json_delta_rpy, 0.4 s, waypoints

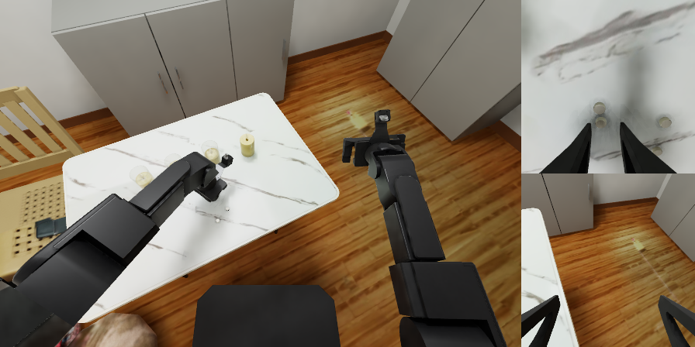R 613 -264 177, 85 -7 -53, 0 -99 12, 99. L 520 175 22, 0 0 -100, -59 -80 0, 27. Base. Camera 217 23 686, 50 0 -87, 0 -100 0

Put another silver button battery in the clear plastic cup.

{"right": {"position": {"x": 0.0, "y": 0.0, "z": 0.2}}, "left": {"position": {"x": -0.4, "y": 5.7, "z": -8.9}, "rotation": {"roll": 0.4, "pitch": 0.2, "yaw": -0.2}, "grip": 0.28}}
